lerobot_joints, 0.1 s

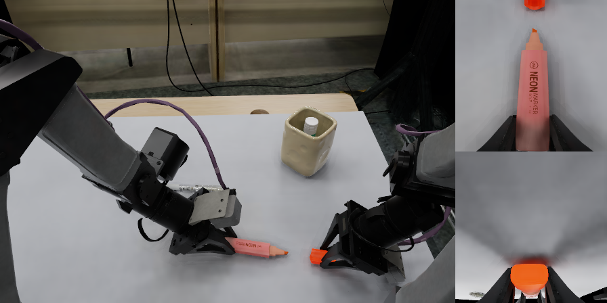R joints -19 88 29 -36 -31 82, 190 -200 16, 10 52 -85, -98 20 1, 22. L joints -29 110 41 1 48 61, 222 -39 14, -14 -77 -62, -98 18 1, 23. Camera -126 -25 578, 71 -3 -70, -4 -100 0
{"right_j1.pos": -18.6, "right_j2.pos": 87.9, "right_j3.pos": 29.2, "right_j4.pos": -36.1, "right_j5.pos": -31.4, "right_j6.pos": 81.9, "right_grip.pos": 25, "left_j1.pos": -29.4, "left_j2.pos": 110.1, "left_j3.pos": 41.3, "left_j4.pos": 0.7, "left_j5.pos": 47.8, "left_j6.pos": 60.8, "left_grip.pos": 26}

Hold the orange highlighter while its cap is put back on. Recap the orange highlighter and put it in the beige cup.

{"right_j1.pos": -18.3, "right_j2.pos": 86.3, "right_j3.pos": 30.3, "right_j4.pos": -38.7, "right_j5.pos": -31.5, "right_j6.pos": 82.2, "right_grip.pos": 0, "left_j1.pos": -29.7, "left_j2.pos": 108.5, "left_j3.pos": 41.7, "left_j4.pos": -1.1, "left_j5.pos": 47.8, "left_j6.pos": 60.4, "left_grip.pos": 0}
